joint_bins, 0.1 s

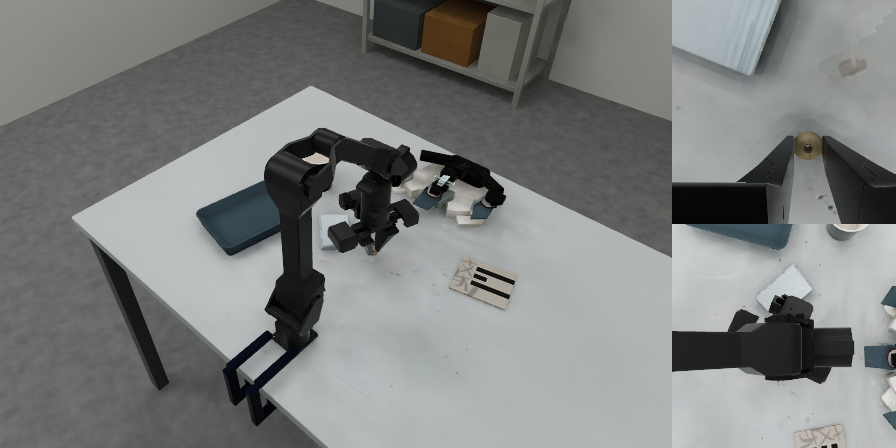R joints 5 91 53 -51 0 -65, 256 21 26, 1 1 -100, 94 -34 0, 15. Camera -400 -459 878, 54 48 -69, 67 -74 0

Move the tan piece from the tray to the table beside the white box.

128 129 127 130 128 128 30
